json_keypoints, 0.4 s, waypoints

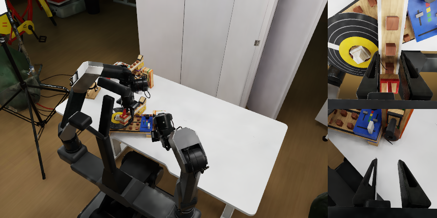R 204 -88 134, 54 54 -65, 71 -71 0, 31. L 228 112 134, -1 0 -100, 2 -100 0, 31. Camera -457 -517 1042, 61 38 -69, 53 -85 0
{"right": {"points": [139.8, -153.1, 210.9, 186.5, -70.1, 133.6, 222.3, -106.0, 133.4]}, "left": {"points": [229.4, 112.6, 254.3, 228.8, 86.6, 134.3, 227.7, 137.8, 134.2]}}

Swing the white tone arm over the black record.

{"right": {"points": [139.8, -153.0, 211.1, 186.9, -70.4, 133.8, 221.9, -105.4, 133.6]}, "left": {"points": [220.8, 115.4, 248.1, 226.7, 91.2, 128.4, 227.4, 137.8, 128.1]}}
